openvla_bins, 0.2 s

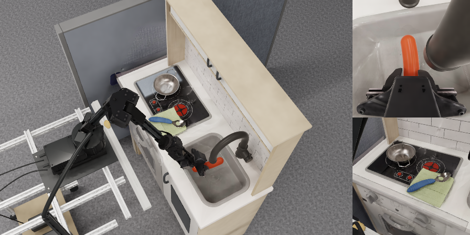R 94 165 1378, 50 32 81, 27 83 -49, 26. Camera 1336, 0 -50 -87

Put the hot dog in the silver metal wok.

127 129 126 128 128 128 0
